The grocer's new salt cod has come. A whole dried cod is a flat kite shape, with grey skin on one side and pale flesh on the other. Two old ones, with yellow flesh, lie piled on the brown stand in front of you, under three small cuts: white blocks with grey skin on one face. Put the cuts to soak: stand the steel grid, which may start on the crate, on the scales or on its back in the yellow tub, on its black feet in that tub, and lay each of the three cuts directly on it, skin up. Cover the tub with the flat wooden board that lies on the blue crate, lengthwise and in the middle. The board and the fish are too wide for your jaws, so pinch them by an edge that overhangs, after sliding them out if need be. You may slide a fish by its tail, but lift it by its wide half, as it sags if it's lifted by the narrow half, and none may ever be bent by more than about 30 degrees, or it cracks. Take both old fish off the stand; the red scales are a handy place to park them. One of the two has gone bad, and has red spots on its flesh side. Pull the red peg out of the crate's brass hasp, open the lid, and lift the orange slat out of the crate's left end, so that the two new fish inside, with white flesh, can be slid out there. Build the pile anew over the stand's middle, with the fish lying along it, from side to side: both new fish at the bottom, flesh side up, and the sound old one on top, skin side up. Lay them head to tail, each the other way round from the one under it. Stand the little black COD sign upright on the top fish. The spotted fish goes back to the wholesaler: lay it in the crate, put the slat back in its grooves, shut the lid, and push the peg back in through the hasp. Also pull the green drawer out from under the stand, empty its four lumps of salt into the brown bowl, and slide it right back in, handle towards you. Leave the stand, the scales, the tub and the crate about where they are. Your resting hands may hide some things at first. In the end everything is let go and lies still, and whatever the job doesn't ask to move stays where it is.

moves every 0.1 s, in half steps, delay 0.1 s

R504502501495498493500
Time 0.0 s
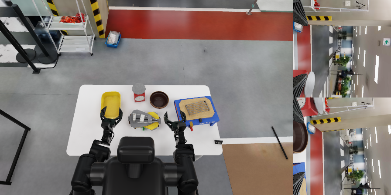C560 R555792396489508599599505511095e564782245 L446789402510493599599499489095e419786254

R510502500491498484500
R519496502487498474500e578484511
R519496504484496469500e593480518
R513494504483492465500
R513494504483494467500
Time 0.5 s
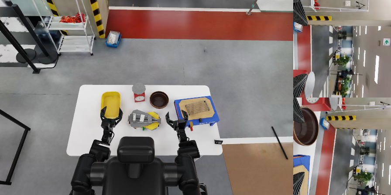C560 R559795396490525596598484514095e576779248 L446789402510493599599499489095e419786254

R515494503483494467500
R515494505483494467500
R515494505483494467500
R515492505483492467500
R515492505482490469500
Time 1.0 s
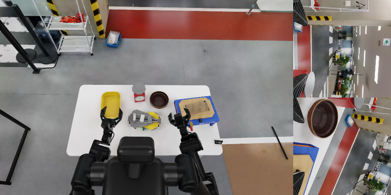C560 R564796396496543590589460523095e589775260 L446789402510493599599499489095e419786254

R516494507482490469500
R516494507482490469500
R516494507482488469500
R518492507482484469500
R520494506480484471500
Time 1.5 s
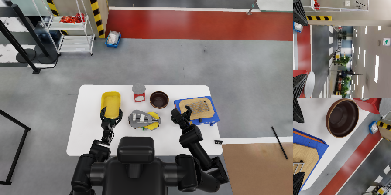C560 R569796396502559580573444540095e602766277 L446789402510493599599499489095e419786254

R522498506478484472500
R522498506478484472500
R524498506478484472500
R525498505476484472500
R526498507477484474500
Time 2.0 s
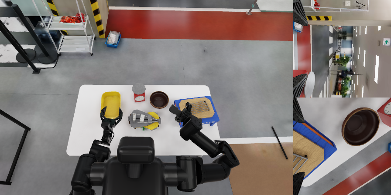C560 R573798396506575566552441562095e612749293 L446789402510493599599499489095e419786254

R528496509478482474500
R528496507479482476500
R529498504477482476500
R527498505475480478500
R527500505475478478500
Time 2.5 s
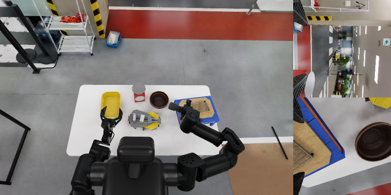C560 R578799397512586550528449581095e615732304 L446789402510493599599499489095e419786254

R530498506476478480500
R527500505474480483500
R527500505475480485500
R524502506475478487500
R524500506475478487500
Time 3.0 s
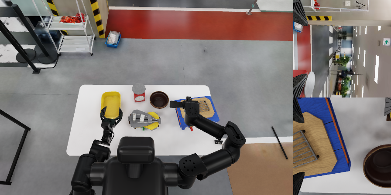C560 R583799397516593533506466594095e615725309 L446789402510493599599499489095e419786254

R524500506475478487500
R520500506477478488500
R517500505480482490500
R513500504482486493500
R513500506482486493500
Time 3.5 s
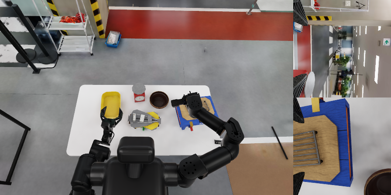C560 R589800397521597515484488598095e612722313 L446789402510493599599499489095e419786254

R515502503482484491500
R513500504484486491500
R507500503491492496500
R501500504
hold
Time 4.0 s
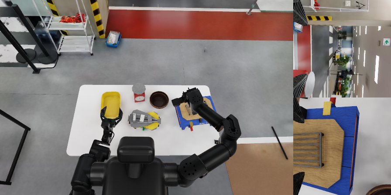C560 R591800397525597507474500597095e610721317 L446789402510493599599499489095e419786254

hold
hold
R501512504
R504522507
R507536505
R509544504498502498500
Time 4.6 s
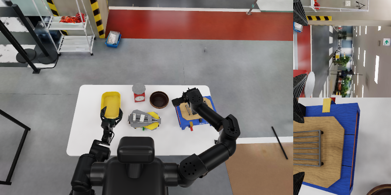C560 R592804399525597508474499597095e609722318 L446789402510493599599499489095e419786254

R511546502
R511542502
R508528500
R504516499
R500506500
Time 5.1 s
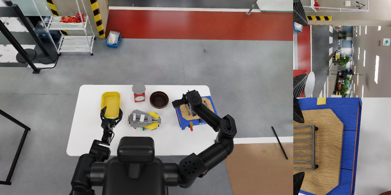C560 R594811400525597506475500597095e608725319 L446789402510493599599499489095e419786254

hold
R500502500500500500475
R500502500500500500475
R500500500500500500478
R500500500500500500484
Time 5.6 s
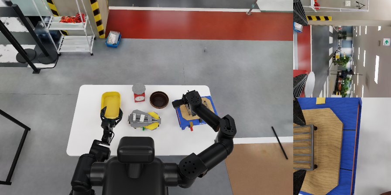C560 R594812400525597506475500597087e608725319 L446789402510493599599499489095e419786254

R500500500500500500484
R500500500500500500484
R500466500
R500430500
R502440508
R502474508
hold
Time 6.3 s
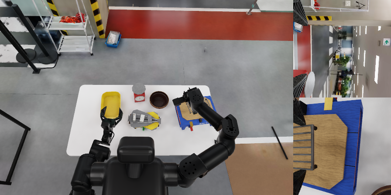C560 R594804400525597506475500597087e610723317 L446789402510493599599499489095e418786254

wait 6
R496490489507506505490
R489482478512512510490
R484474462516520517490 Le467494511
R481468455518524521490 Le460492512
R480464453520524520490 L504500501
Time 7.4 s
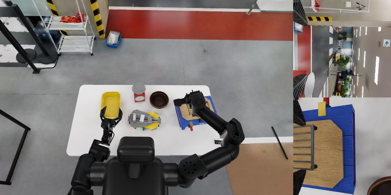C560 R591798393516598514489488599087e615721309 L446789402510493599599499489095e416786254

R480464453520524520490
R477466456520524520490
R474466460518526521490 Le467492511
R466466472517524523490 Le467492511
R462466483517524523490
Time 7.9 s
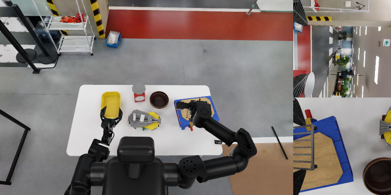C560 R584790383502596528516472595087e621718296 L446789402511493599599499489095e412785256

R456468496515526524490
R448470506513524526490
R439472522511522526490
R435476533507520527490
R453484528505512517490 Le485496505
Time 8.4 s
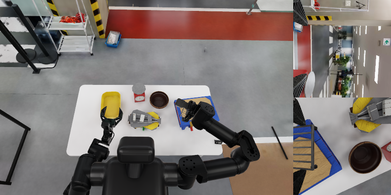C560 R570784385487591538543470585087e621719296 L446789402511493599599499489095e411784256

R455486529505514517490 Le485496505
R442486534505518524490
R449486532504514520490
R449486532504514520490
R440486534505518526490e482520532
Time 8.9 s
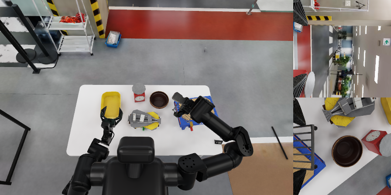C560 R559781392479587544559475577087e617724304 L446789402511493599599499489095e409784257

R447486531504514522490e487510525
R454484534504514520490
R442484536505518524490
R449488529504514520490
R449488529502514522490
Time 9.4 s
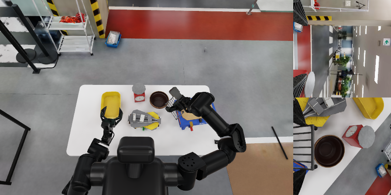C560 R546777400470581551573485567087e613729310 L446789402510493599599499489095e409784257

R440484534505518526490e485516517
R449490529504514520490e489508514
R454494527502514518490 L507498496502496508500
R442486534503518524490 L517498495503490514500
R448490525502514522490 L521496494502492510500
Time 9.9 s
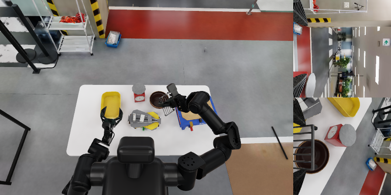C560 R535774407464573558583496556087e609733314 L447790401508492599600503492095e410784257

R448492525502514522490 L527494493503490514500e508504509
R443488534505518524490 L531492492507486523500e511506512
R446490525502514520490 L535492493506492519500
R445492523502514520490 L533498493504488518500
R441486532505518524490 L531496492505484524500
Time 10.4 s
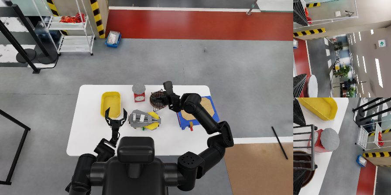C560 R522770415461563567590511543087e603742317 L453788400497488599597522505095e414786259

R445492523502512522490 L533498491504490518500e511506516
R442494518500512520490 L529498492504488518500e506506521
R437490523502516522490 L531496494505486524500
R428490516503512524490 L535496493504490520500
R427498504500508520490 L529498492504488518500
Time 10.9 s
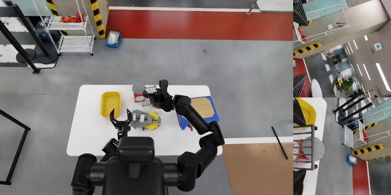C560 R507767421459553574591527531087e594751320 L460787397488483598590539518095e418788264

R422500497500508518490 L529498492504486520500
R415502494500506518490e440550504 L533496493504488520500e513506532
R439502492498502513490 L522498496502494512500e494502532
R445502489498502513490 L512496500
R441500489501502514490
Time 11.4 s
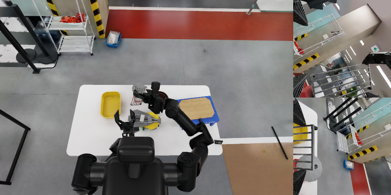C560 R492767421457547577589538526087e583760321 L465787396483478596583549526095e421789268

R424506478499500515490
R444506483498500509490 Le485498517
R452502485499498506490 Le482498520
R459502490500500508490 L504494501
R459506488498500509490
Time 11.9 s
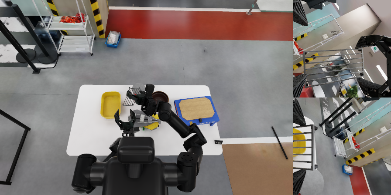C560 R479767418453544577585545526087e575764321 L465787396483478596583550526095e419789270

R465506489
R472502493499500504490
R476502494 Le483496518
R480504494 Le484496520
R482504493499500504490 L502496502
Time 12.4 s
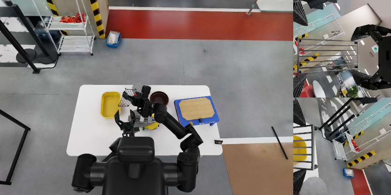C560 R473768416452543577584547526087e571767321 L465787396483478596583550526095e418789271

R483502495
R480504494
R485502495
R493502497
Le492498512
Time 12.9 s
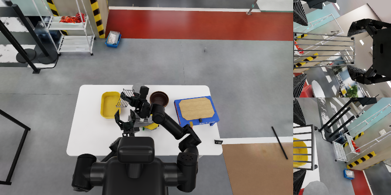C560 R470768415451542577583549526087e569768321 L465787396483478596583549526095e417788272

Le492498510
hold
hold
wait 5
L499498515
L497494527
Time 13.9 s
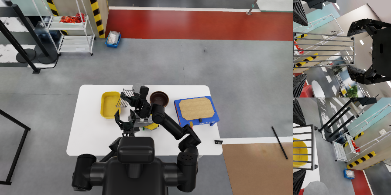C560 R470769415451542577583549526087e569768321 L465787396483478596583549526095e417788274

L495492538500500498500
L495492536
L496492531
L498498519
L497498515e492496520
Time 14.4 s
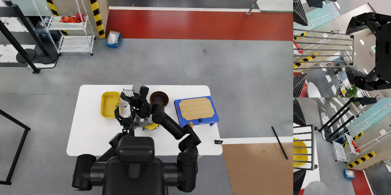C560 R470769415451542577583549526087e569768321 L465785404483479596583549526095e418788279

L497500517e490496522
L498494519
L499498515
L499500515
L496500513
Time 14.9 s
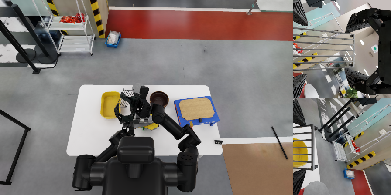C560 R470769415451542577583549526087e569768321 L464784408483479596583549526095e417788283

L498498511
L498500509
L499500506e492496512
L498502502e492496510
L500500500500502500475
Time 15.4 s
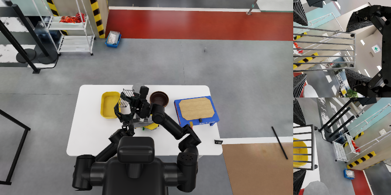C560 R470769415451542577583549526087e569768321 L464784409482479596583549526095e417787284

L502502500500500500475
L502500500500500500478
L500500500500500500483
L500500500500500500483
L500500500500500500483
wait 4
R498498500500500502514
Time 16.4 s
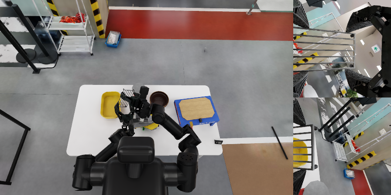C560 R471769416452542577583549526087e569768321 L464784409483479596584549526087e416787285

R498498500500500502509
R498500500500500502507
R500500500
hold
hold
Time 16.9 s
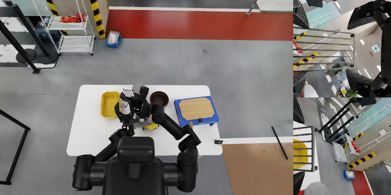C560 R470768415451542576583550526094e570768320 L464784409483479596584549526087e416787285

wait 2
R518492478500498498500
R534484455501496496500
R546478444503496495500
R546508452502484487495 L481518487
R543536461502474479495 L463536477
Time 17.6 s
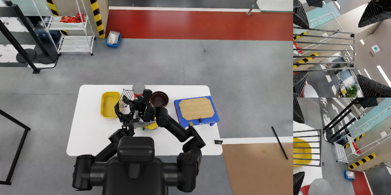C560 R475766406448543574583548530094e576767317 L463784409483479596584548526087e415787284

R545542481504476479492 L449556471496500501490
R534534487503480483494 L450558473494500499490
R529532490501482485500 L448556474493498497490
R519522494502488489500 L466536480
R524534489501484485495 L468540492482500491490
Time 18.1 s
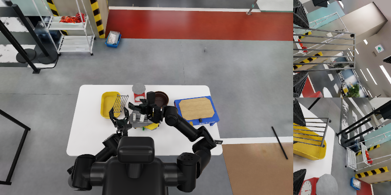C560 R482774401441549564581535547087e589761315 L453795403482482597584548524087e408785278

R529548480502474481495 L463552499470502483490
R541558482504470479493 L462544505468500482490
R541558482504470479495 L471536510468500482490
R541558480504470479495 L480524514468500482490
R539556480504468481500 L479524516468498482490
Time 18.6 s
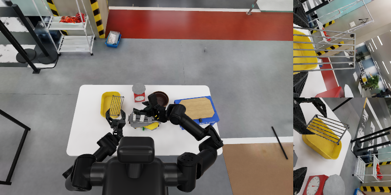C560 R489787394434557549569520570080e597754314 L445809404483516597592539510087e404784275

R541558480504468481500 L481520518468498482490
R541558480505468483500 L480518520470498482490
R538558476505468485500 L480518522470496482490
R540558476505468485500 L478520523468496482490
R540558476504466487500 L478518525468494484490
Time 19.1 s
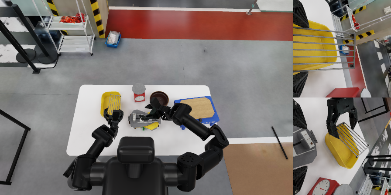C560 R497801388430564531546508589078e603748313 L441818408488548587597524500087e407784281

R538558478504466487500e509494492 L474518525468492484490
R540560478506466487500e505498495 L478524525468492484490
R536558477506466487500 L474522525468492484490
R526538487500482492500 L476524523466492484490
R512512498 L476524525467490486490
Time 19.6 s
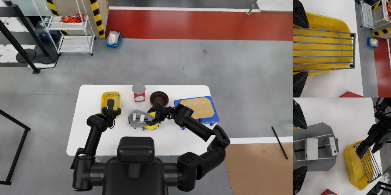C560 R505814383430570514520501598078e604746312 L437826412492574567599511500087e414783297

L478530525466490484490
L482534522466492484490e495452589
L485548517477494488490e471460557
L482564512487496496490
L495556497492500500490
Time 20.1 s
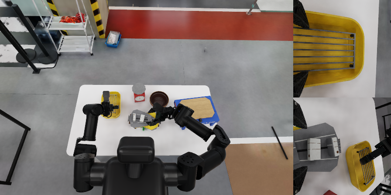C560 R505813383430570514520501598078e604746312 L433837417498588548600500505087e415776313

L499540496
L498536502e482494500
L498528498498500500514e484494501
L497514495498500502505
hold
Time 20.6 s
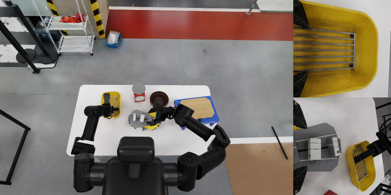C560 R506813383430570514520501598078e604746312 L433844416498588547600500505089e413775313

hold
hold
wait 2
L500480488
L500462480
L502458481
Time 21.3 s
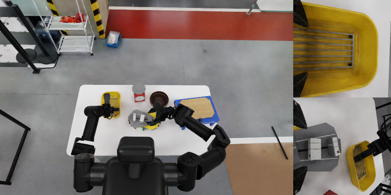C560 R506813383430570514520501598078e604746312 L433840414497588547600501505091e412775312

L502476489e483496495
L500482492e477492498
L494482489
L500480490
L500484492
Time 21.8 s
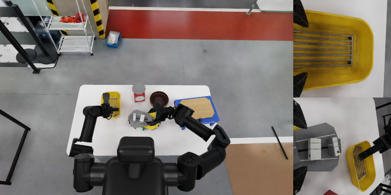C560 R506813383430570514520501598078e604746312 L433835411497588547600501505091e410775311

L501486494e482492500
L501486494e476490501
L495486495
L499486494
L499490496
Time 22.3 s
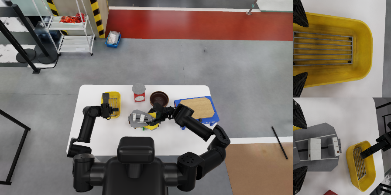C560 R506813383430570514520501598078e604746312 L433831410497588547600501505091e407775310

hold
Le488492502
Le488492502
hold
hold
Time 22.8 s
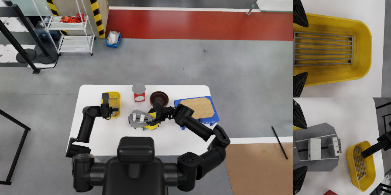C560 R506813383430570514520501598078e604746312 L433831409497588547600501505091e406774310

hold
hold
hold
hold
hold
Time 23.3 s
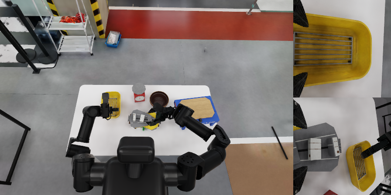C560 R506813383430570514520501598078e604746312 L433831409497588547600500505091e406774310

hold
R491510504502500498500
R483520505
R471528506
R467532509
R464534505
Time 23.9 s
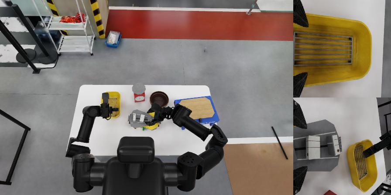C560 R502818385431571514520500598078e601749314 L433831409497588547600500505091e406774310

R464532503
R476520501
R485510499
R494504501502500500464
R496504499502500500464
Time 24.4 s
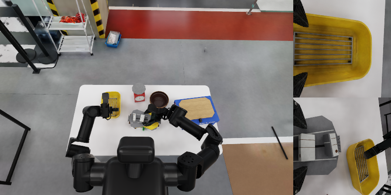C560 R498823386431571515520500598073e597752316 L433831409497588547600500505091e406774310

R495502497500500500470
R495500497500500500485
R495500497500500500485
R495500497500500500485
R496480499
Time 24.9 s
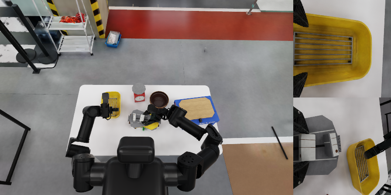C560 R497823386431571515520499598058e597751317 L433831409497588547600500505091e406774310

R498460498
R499444506
R504442509
R503464505
R503484505
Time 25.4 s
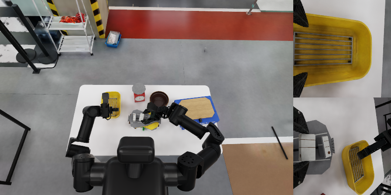C560 R497813385431571515520499598058e599749317 L433831409497588547600500505091e405774309

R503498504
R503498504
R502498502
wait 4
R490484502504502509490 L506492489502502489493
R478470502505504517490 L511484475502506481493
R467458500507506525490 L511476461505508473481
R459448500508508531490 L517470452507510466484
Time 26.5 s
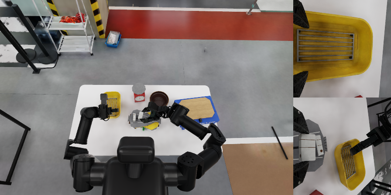C560 R493807386424562519523498597058e600750314 L436828405511587548599487501083e401774304

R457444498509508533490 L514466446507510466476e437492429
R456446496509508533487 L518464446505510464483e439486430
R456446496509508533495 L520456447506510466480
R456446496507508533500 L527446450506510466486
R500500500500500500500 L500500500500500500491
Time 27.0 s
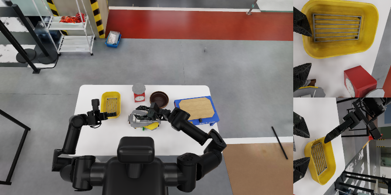C560 R482791387411535530531497595043e601754309 L443816392543575550589455490053e390773291

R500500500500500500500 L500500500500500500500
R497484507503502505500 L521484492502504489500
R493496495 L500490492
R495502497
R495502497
